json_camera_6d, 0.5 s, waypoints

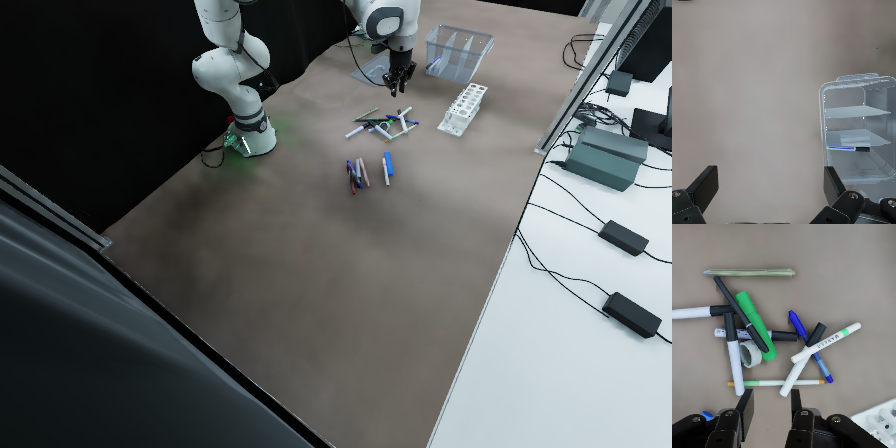R 232 -501 1139, 10 51 85, 82 -52 22, 34. L 690 -1107 1151, 9 50 86, -61 71 -35, 88. Camera 862, -6 -55 -83
{"right": {"position": [0.232, -0.501, 1.139], "rotation": [-0.560, -0.679, 0.475, 0.823, -0.525, 0.219], "gripper": 0.034}, "left": {"position": [0.690, -1.107, 1.151], "rotation": [0.790, 0.495, -0.363, -0.607, 0.713, -0.350], "gripper": 0.088}}

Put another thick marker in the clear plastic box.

{"right": {"position": [0.201, -0.423, 1.150], "rotation": [-0.671, -0.599, 0.437, 0.740, -0.580, 0.341], "gripper": 0.035}, "left": {"position": [0.690, -1.107, 1.151], "rotation": [0.790, 0.495, -0.363, -0.607, 0.713, -0.350], "gripper": 0.088}}
